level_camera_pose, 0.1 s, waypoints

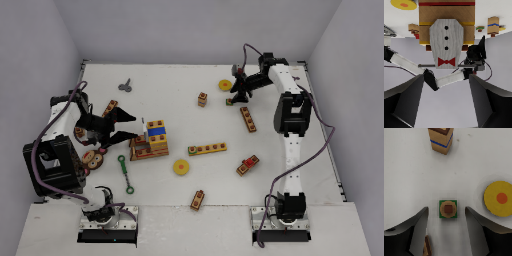R 195 908 679, -84 54 2, 2 -1 100, 53. L -206 785 444, 70 71 12, -17 1 98, 68. Camera 965, 1 87 49, 100 -1 0
R549727420416554502502499600053 L449696361570571512483501598068

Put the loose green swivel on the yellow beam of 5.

R549726420414552501501500600053 L449696361570570512482500598068
